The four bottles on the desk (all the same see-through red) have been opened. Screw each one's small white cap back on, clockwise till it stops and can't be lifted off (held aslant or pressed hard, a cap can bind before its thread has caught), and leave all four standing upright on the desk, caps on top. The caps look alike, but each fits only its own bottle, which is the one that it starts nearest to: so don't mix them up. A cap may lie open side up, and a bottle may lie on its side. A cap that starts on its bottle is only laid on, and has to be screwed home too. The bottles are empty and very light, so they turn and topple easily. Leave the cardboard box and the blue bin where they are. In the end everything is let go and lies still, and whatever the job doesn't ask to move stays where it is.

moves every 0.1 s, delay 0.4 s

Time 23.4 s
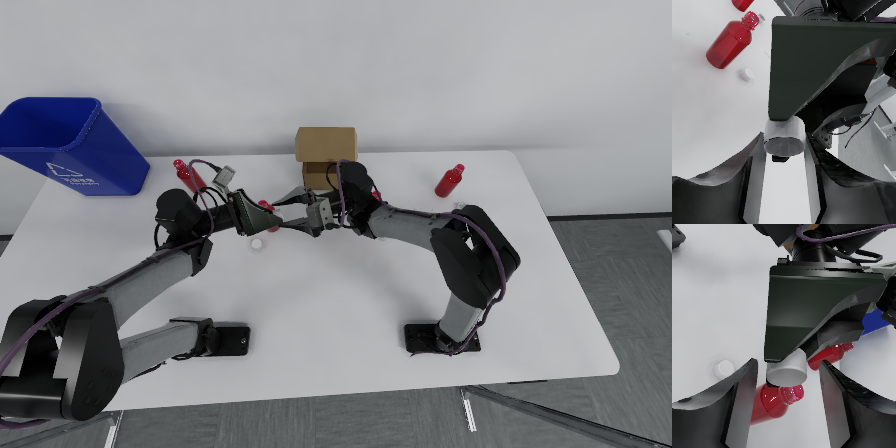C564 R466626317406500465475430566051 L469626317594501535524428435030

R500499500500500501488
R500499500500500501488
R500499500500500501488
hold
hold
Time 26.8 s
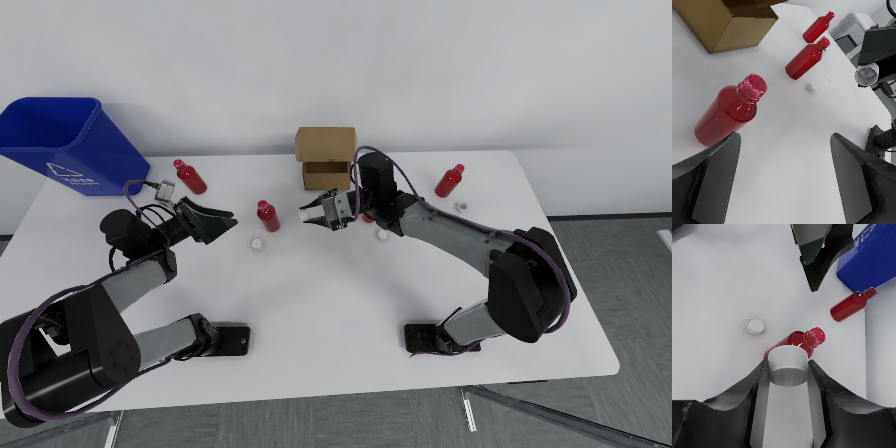C564 R483628318404518479472444578030 L435635322578502563550437440074

R543498486496505485490 L458520517508484511500
R543496486496505485490 L456519519508483512500
R545493483496504485490 L454518522509482513500
R547493481495504485490 L452516524509482514500
R548493479495503484490 L451516525509483515500
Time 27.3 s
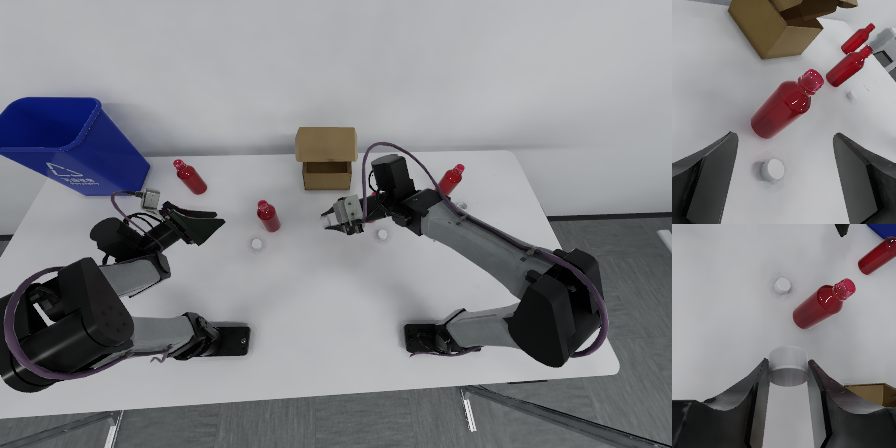C564 R495632316407534486471455585030 L423642325569503573561444444078

R535493481496501489490 L462509519508487512500
R535492479495501489490 L463509520508487513500
R539490477495501488490 L462511521507486514500
R546487477494502487490 L455515525507484515500
R536486479496500491490 L462511519506487512500
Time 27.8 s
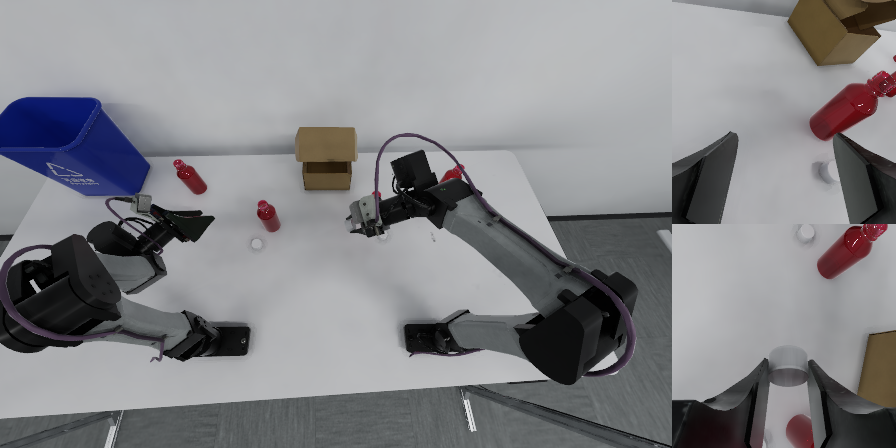C564 R512633314416553492470467589030 L407651332553506584577454455078

R535488475494499491490 L463511520507487513500
R537489473493498490490 L462511524508487514500
R541486473492499488490 L458513529508486515500
R532487475494499491490 L466509522507488512500
R523489475493498494490 L471506521508489512500
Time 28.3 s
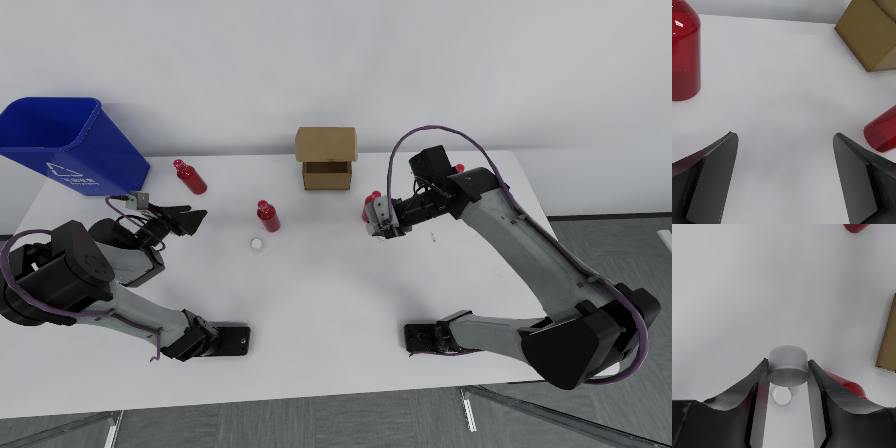C564 R524632312424565493470474592030 L398656339543508590585465462078

R518491477493498496490 L474504521508490512500
R516489481495498497490 L475505523508491512500
R513489483496499498490 L479504520507492511500
R510491483495499499490 L483503517506493509500
R508491484495499500490 L486502512505493508500
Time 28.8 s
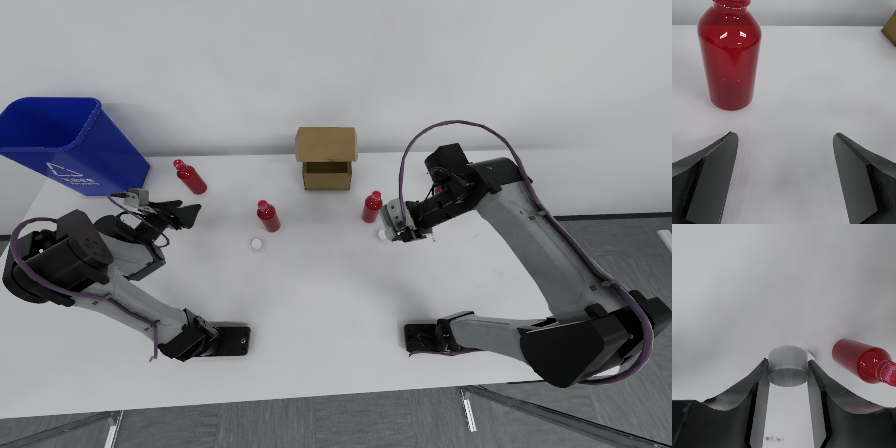C564 R537631308434575490467484593030 L387662348532508594593478470078

R506490486496499501490 L488501511505494507500
R504491487497499501490 L489501510505495506500
R502491488497499502490 L489501510505495506500
R502491489497499502490 L490502510505495505500
R501491489497499502490 L490501510505495505500
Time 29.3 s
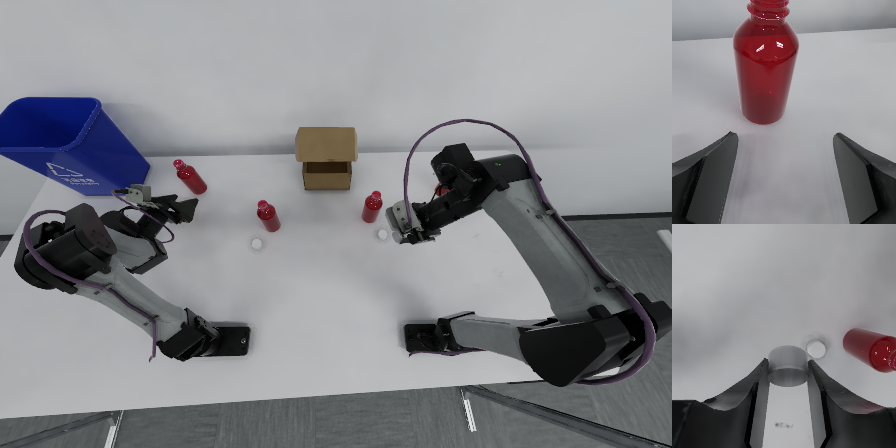C564 R541630306437577488466487593030 L381664354526506596596487475078

R501491489497500502490 L491501508504496505500
R501493489497500502490 L492499505504496504500
R500494490497500502490 L493499503503496504500
R499495493 L494500502503497503500
R498495496 L495500501503497503500
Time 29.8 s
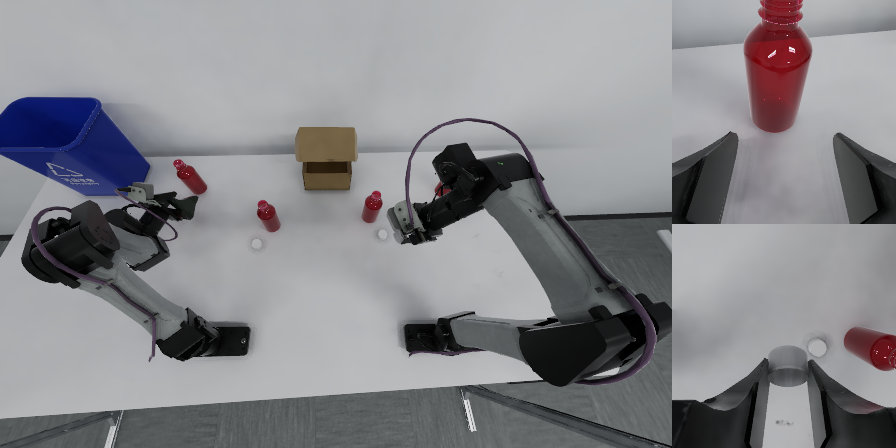C564 R541630306438577488466487593030 L380665357524505597597491476078

R497496498 L495500501503497503500
R497497499 L495500501502497502500
R498499500 L497499501
hold
hold
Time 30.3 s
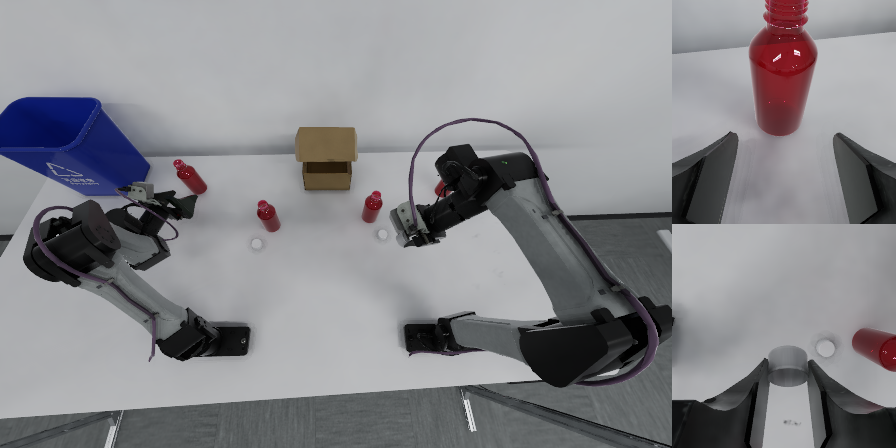C564 R542629303438577485466490593030 L379665358523504597597493477078

hold
L501502499
L501502499
L501502499
L501502499
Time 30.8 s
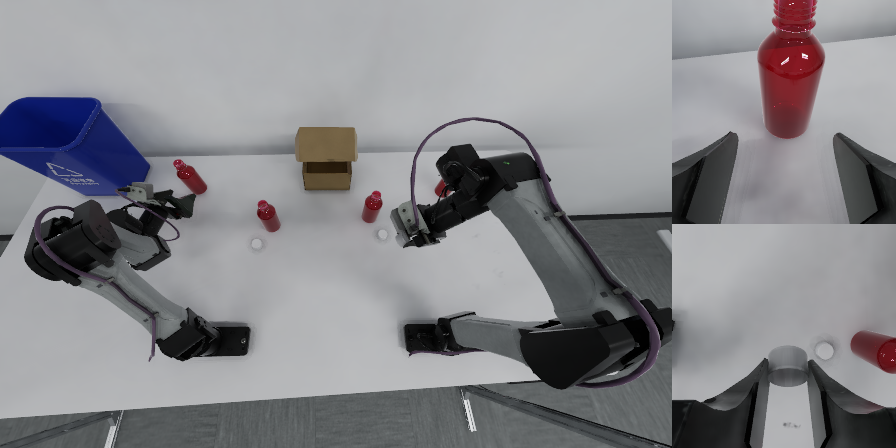C564 R542628303437576485466489593030 L377664359520502598598496480078

L501502499
L501502499
L501501499
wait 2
R500501501500500500506 L503504504
L504506509
L507510520
L506510529
L504507534503499502495
L502505534503498502495
L500501530504497502495
L499497528505497502500
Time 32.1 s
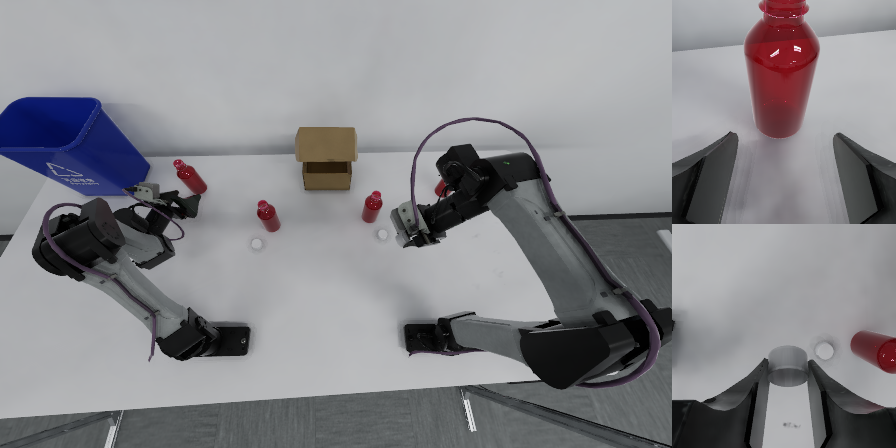C564 R542628303437576485466489593030 L380668361522504597597494478078

L497496522504497502500
L496495518504498501500
L495494511503498501500
L495495507503498500500
L496495504502498500495
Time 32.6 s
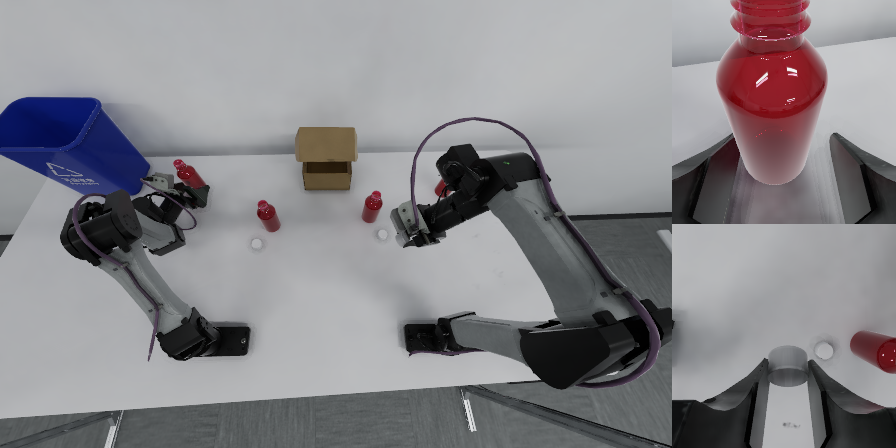C564 R542628303437576486466489593030 L383671373523502597597497477073

L496495504502499500495
L497494504502499500493
L497494504502499500493
L497495504502499500493
L498496503502499500493
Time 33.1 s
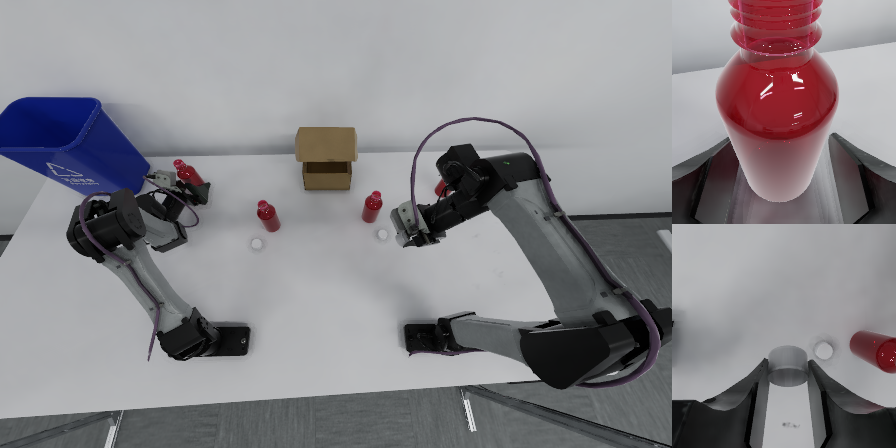C564 R542628303437576486466489593030 L383672376522501598598498478071

L499498502501500500493
L500500500500500499493
L501500500500500499493
L500500500500500499495
L501500500500500500495
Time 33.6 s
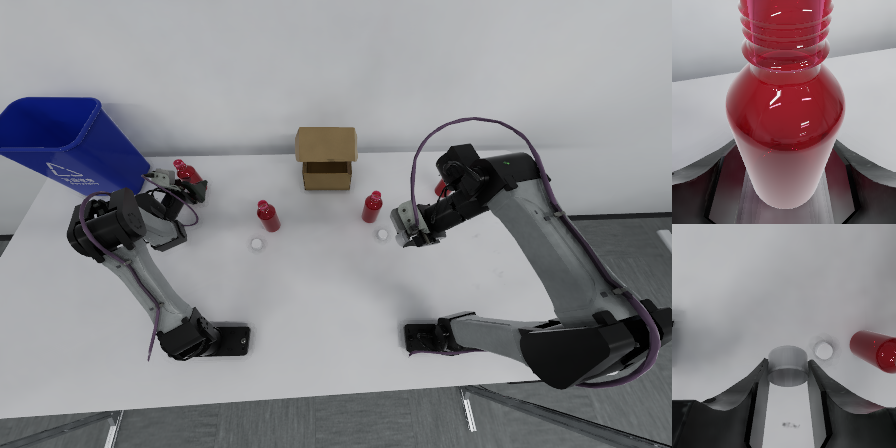C564 R542628303437576486466489593030 L382670377521499598598500479058

L501495499500500500506
L501490498
L507476498
L513463498
L512464498
